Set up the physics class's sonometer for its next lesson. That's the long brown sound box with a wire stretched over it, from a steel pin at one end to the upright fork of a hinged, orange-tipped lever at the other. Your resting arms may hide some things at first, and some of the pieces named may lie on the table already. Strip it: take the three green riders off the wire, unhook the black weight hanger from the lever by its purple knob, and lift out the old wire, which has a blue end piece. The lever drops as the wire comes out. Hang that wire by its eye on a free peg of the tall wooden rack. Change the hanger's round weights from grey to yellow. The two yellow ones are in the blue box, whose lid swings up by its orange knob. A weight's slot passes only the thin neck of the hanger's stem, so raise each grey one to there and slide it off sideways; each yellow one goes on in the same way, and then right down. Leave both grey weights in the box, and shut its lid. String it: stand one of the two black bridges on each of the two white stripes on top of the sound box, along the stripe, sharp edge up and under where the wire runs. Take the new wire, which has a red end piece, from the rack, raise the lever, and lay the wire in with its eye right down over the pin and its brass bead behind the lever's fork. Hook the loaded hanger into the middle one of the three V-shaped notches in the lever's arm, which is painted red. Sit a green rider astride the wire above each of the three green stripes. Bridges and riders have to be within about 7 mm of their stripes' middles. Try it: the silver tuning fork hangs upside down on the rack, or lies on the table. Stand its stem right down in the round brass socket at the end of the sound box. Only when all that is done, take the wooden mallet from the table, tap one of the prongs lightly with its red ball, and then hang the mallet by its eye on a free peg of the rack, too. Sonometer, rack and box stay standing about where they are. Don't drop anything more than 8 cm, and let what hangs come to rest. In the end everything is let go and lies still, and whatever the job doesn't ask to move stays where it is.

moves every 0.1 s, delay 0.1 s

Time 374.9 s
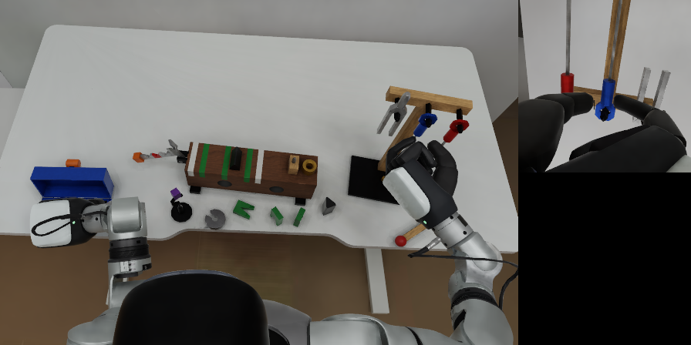C564 R585661342530499595405511530022e580642254 L416710327466585542407476473043e464673276

L509497503504482493500
L511498504504483493500
L507495505504490497500
L503493506503497501500
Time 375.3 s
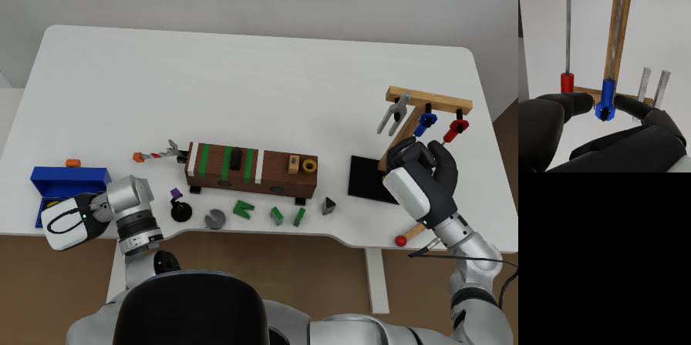C564 R585661342530499595405511530022e580642254 L419712327468587537412487454043e470669283

L500489508502502504500
L501487512502503504500
L501487512502503504500
L501486513503504505500
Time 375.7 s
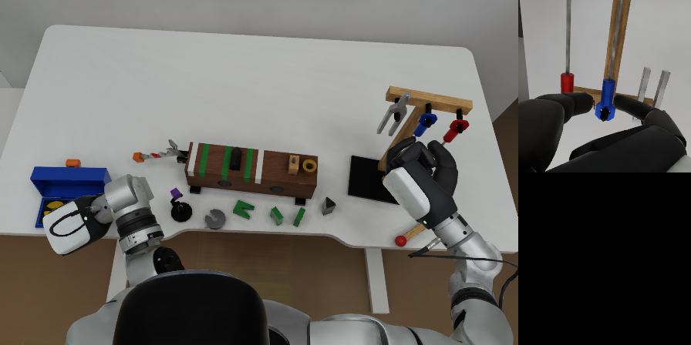C564 R585661342530499595405511530022e580642254 L419713326468588536414489451043e471668283

L501488511503503504500
L500491508502502503500
L501497503
hold
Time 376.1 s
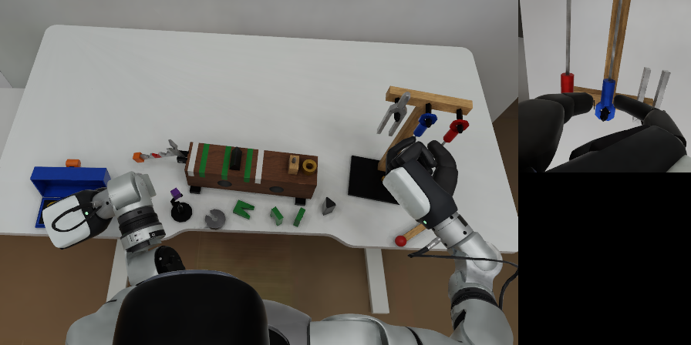C564 R585661342530499595405511530022e580642254 L419710328466586538413486453043e471667284

hold
hold
hold
L503502500501498495500
L505504500502496491500
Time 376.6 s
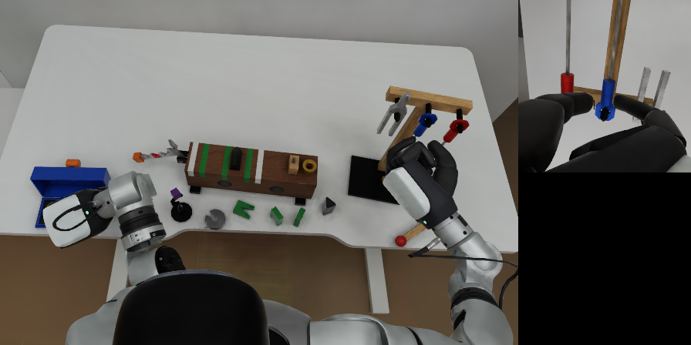C564 R585661342530499595405511530022e580642254 L419710329466586539413487453043e471667284

L507507499503495488500
L508509499503495486500
L506510499502497490500
L505511500502499494500
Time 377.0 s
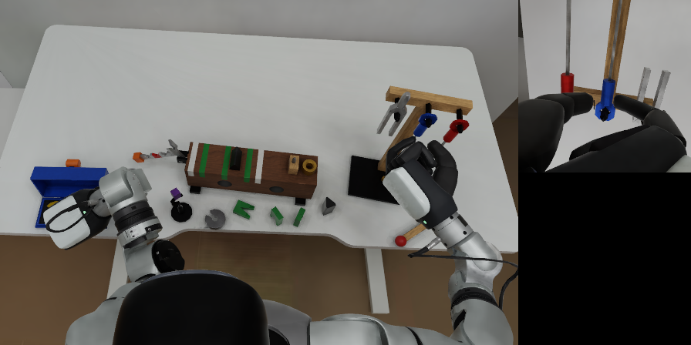C564 R585661342530499595405511530022e580642254 L421711328473588539415497448043e471666285

L504511501501500497500
L504511502
L504511502
L503509501
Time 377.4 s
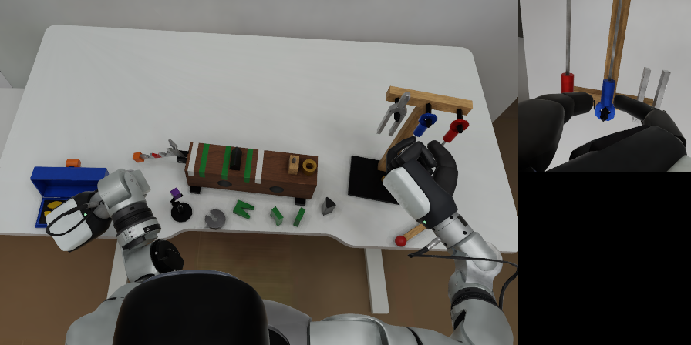C564 R585661342530499595405511530022e580642254 L421714328474588540415499447043e471666285

L503507501501500498516
L502505501501500498516
L502504500500500498507
L503504500500500498505
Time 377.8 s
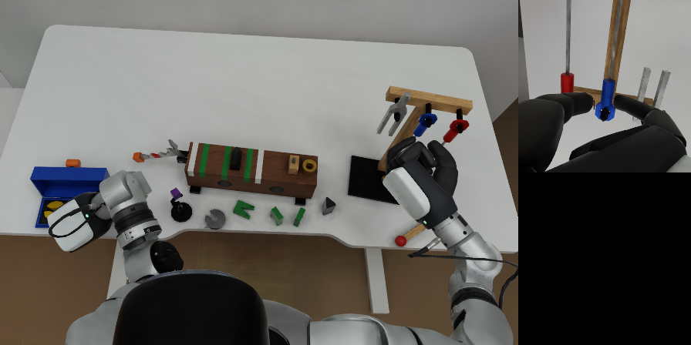C564 R585661342530499595405511530022e580642254 L421715329474588540415499447046e470666285

L503504500500500498505
L502502501
L502502501
hold
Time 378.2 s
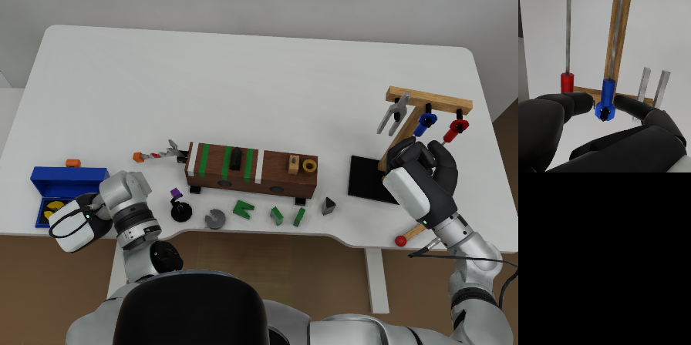C564 R585661342530499595405511530022e580642254 L422715328475588540415500447046e470666285

hold
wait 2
L499493498
L499487495
L496483493
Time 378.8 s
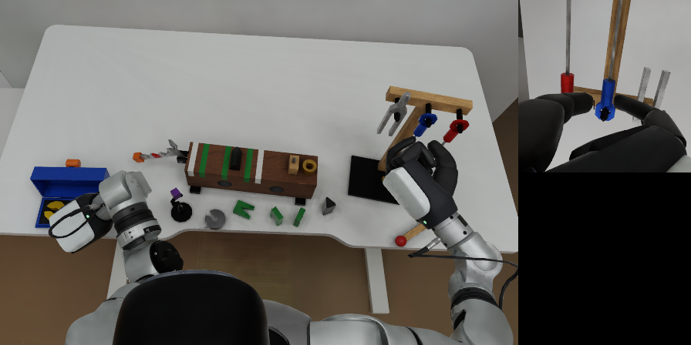C564 R585661342530499595405511530022e580642254 L422714328476588540415501447046e470666285

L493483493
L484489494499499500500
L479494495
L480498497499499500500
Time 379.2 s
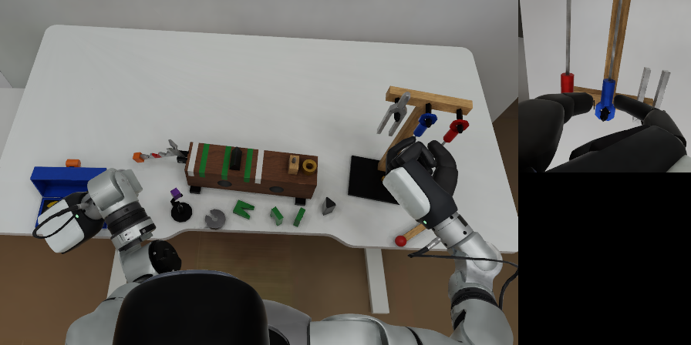C564 R585661342530499595405511530022e580642254 L416709326474588540416500446046e468666285

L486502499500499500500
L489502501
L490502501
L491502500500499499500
